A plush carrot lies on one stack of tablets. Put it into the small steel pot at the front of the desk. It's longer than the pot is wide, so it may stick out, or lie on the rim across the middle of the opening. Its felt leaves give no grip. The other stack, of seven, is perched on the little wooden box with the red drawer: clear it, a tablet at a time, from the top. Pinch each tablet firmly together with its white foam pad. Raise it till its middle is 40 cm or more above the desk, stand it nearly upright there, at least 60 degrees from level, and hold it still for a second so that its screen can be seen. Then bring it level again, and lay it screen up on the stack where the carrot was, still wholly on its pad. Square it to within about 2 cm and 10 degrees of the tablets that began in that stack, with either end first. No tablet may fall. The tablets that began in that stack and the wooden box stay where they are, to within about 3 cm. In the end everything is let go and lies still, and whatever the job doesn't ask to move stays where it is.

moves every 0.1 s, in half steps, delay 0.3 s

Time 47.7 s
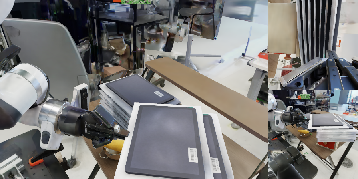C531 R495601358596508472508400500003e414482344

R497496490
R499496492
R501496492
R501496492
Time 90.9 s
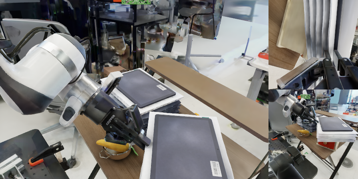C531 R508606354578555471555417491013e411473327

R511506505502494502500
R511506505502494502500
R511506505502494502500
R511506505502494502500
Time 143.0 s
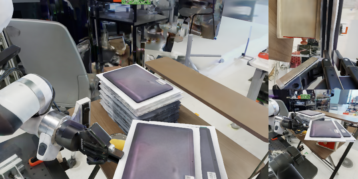C531 R492613349590513459513401497025e403489359

R566500510502476502500
R567502508502478502500
R554500511502484502500
R542498517502488502500
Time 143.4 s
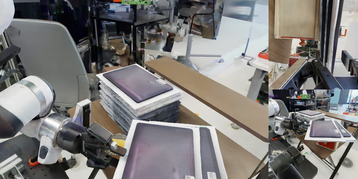C531 R495613348592513464513401498044e404489359

R531496522502490502500
R525496525502490500500
R523494525502490500500
R523492525500490500500
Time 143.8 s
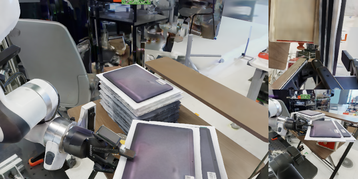C531 R499613346593513467513401498044e406489358

R523490525500490498493
R523488525500490498493
R523484525500490498484
R523482525499490496489
R523480525499490496482
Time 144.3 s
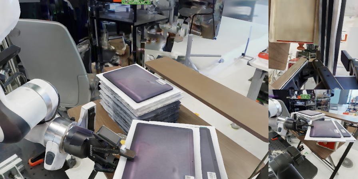C531 R499613346593513467513401498037e406489358

R523478525499490496490
R523478525499490496476
R521484524500490498484
R521478524499490494484
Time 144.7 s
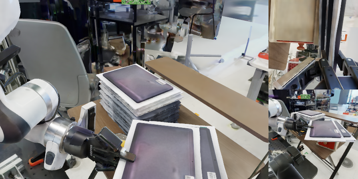C531 R500612346594512467512401498016e406489358

R523474523499490492484
R523460523498490484490
R523450525495492476486
R522434528494490469487
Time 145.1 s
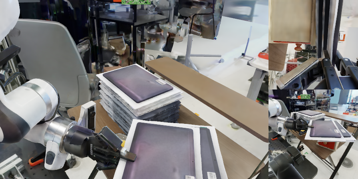C531 R500611346594510467510401498015e406489358

R520412532492490457487
R518382548491488447488
R514358563492484438490
R509332588491480433490
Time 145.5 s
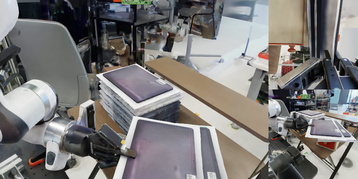C531 R501606346595502468502400500013e404490360

R503316604493476430490
R490306612497476426490
R480304613499474426490
R465308609501474425490
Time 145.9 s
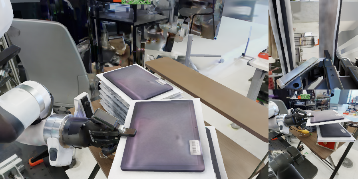C531 R500589353594476476476403504012e400491362

R453314605503472425490
R438322601505472425490
R428330598505472425490
R417340591507470425490
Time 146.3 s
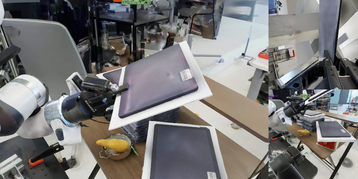C531 R495565366584447486446416500012e394491363

R408350584509470424490
R408368572509472428490
R409384562512474434490
R427412547511480446490
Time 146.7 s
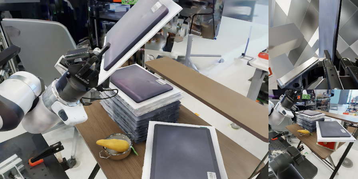C531 R483544376564423494423437491012e389493365

R442432538511484456490
R465450529508490469490
R479462523507492477490
R488468520506494483490
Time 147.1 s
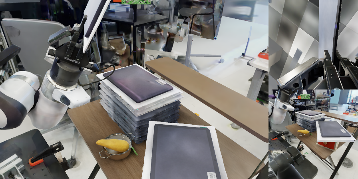C531 R472533381545411496412456481012e386495367

R490468517506496485490
R490468517506496485490
R490468517506496485490
R492474515505496489490
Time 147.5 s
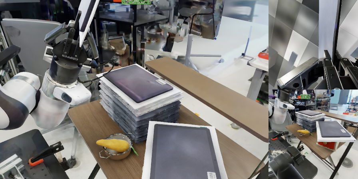C531 R471532382542409497411460480012e385497368

R498484512503498494490
R499494508
R501500504
hold
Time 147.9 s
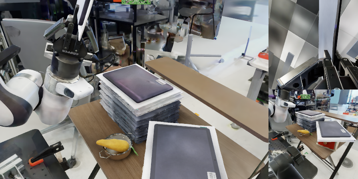C531 R469528384537407494409465477012e385497368

hold
hold
hold
hold
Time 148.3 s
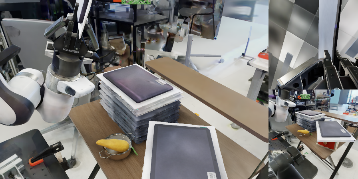C531 R469528384536407494409466477012e385497368

hold
hold
hold
hold
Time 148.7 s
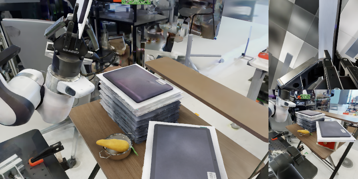C531 R469528384536407494409466477012e385498369

hold
hold
hold
hold
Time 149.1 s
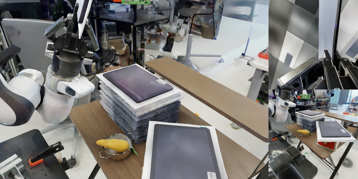C531 R469528384536407494409466477012e385498369

hold
hold
hold
hold
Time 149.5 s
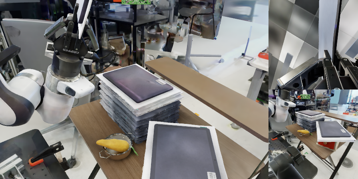C531 R469528384536407495409466477012e385498369

R511502505499498504490
R519506508499496510490
R541518521495494523490
R560530531492492535490
R578546547488488546490
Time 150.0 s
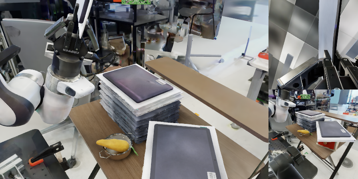C531 R470528385537407496409465476012e385497368

R588558555485486554490
R585572564481486559490
R579580569477486559490
R566590572475486560490
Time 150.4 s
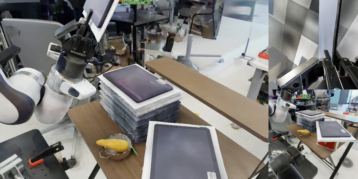C531 R479535392553416505420448471012e386494366

R556596574475486558490
R544604573473486556490
R534610574471484554490
R519616574468484552490
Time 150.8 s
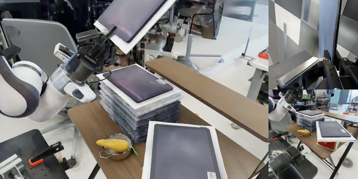C531 R490549404575437521443423472012e388489361

R509620573466484553490
R497622569464486551490
R488622568464486549490
R487612560467488542490
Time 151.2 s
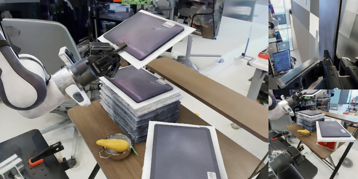C531 R494567415586464537470407480012e391485357

R491604554470490536490
R501588540475494529490
R508576531479498523490
R513562525482500516490
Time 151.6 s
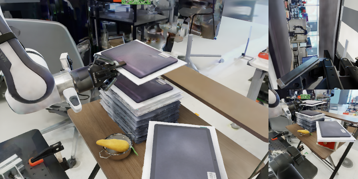C531 R491586423588493548495400495012e393484355

R513556523484500514490
R511546521487500510490
R508540519489500507490
R506530517490500503490
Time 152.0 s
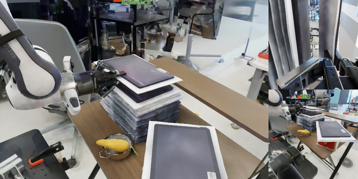C531 R492594425587507549506400502012e395484355

R506526517492500503490
R506522515492500501490
R506520515494500501490
R506514515492500503514
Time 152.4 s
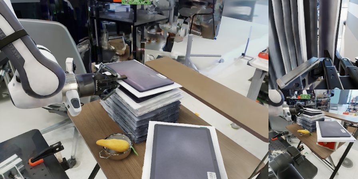C531 R492597425587510549509401505012e396485356

R508510515489500507514
R508506517482498518519
R508504513473498530511
R501504504470500534500
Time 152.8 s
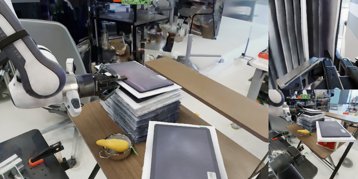C531 R492598426587511549510401506021e396484355

R494502497468500536500
R481508490472498532500
R470518484475500527500
R463528478479500523500
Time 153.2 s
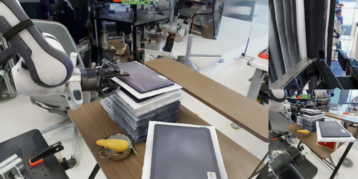C531 R493597427584527547523404516032e398481350

R459534477479502523500
R450534468482502520500
R443530463486502516500
R452524468489502511500
